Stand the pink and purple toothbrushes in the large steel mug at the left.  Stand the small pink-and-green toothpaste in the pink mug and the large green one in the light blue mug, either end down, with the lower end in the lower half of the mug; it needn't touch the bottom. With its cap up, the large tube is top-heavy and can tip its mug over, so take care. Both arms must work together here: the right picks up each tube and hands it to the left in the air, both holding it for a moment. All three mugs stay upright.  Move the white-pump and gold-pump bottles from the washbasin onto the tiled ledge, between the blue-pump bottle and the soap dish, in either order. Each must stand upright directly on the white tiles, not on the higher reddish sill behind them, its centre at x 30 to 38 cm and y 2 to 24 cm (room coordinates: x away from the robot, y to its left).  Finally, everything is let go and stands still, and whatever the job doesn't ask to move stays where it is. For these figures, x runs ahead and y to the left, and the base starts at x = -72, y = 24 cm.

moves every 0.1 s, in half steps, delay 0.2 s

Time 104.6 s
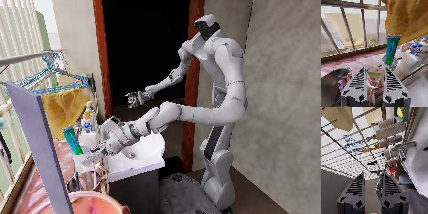C520 R443590525468484407523594476068e537571617 L423610403415552505505499600072e580561415 E500536

L601442516500504496500e585484495
L573466523498506495500e559486496
L534492519e526492499
L511504511
L502502507
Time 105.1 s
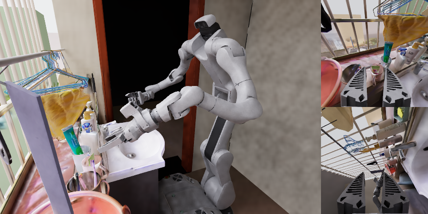C520 R443590525468484407523594476068e537571617 L441597403416553505506501600072e594559414 E500536

L500500506
L500500506
L500500506
L499500504
hold
hold
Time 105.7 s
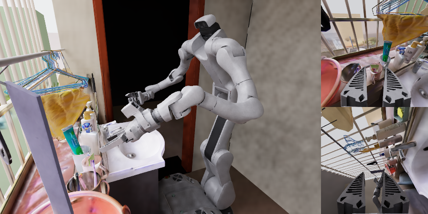C520 R443590525468484407523594476068e537571617 L442598403416554506507500600072e595559414 E500536

hold
hold
hold
hold
hold
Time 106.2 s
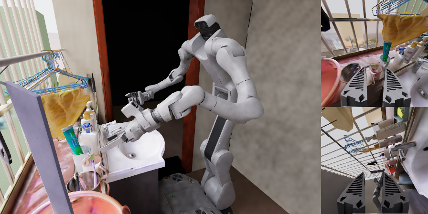C520 R443590525468484407523594476068e537571617 L442597404416554506507500600072e595559414 E500536

hold
hold
hold
hold
hold
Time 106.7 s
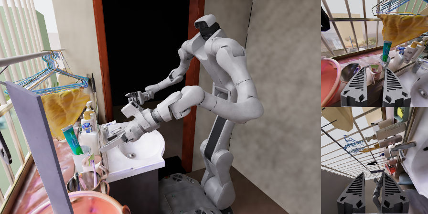C520 R443590525468484407523594476068e537571617 L442598404416554506507500600072e595559414 E500536

hold
hold
hold
hold
hold
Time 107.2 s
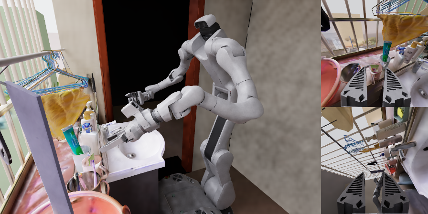C520 R443590525468484407523594476068e537571617 L442598404416554506507500600072e595559414 E500536

done
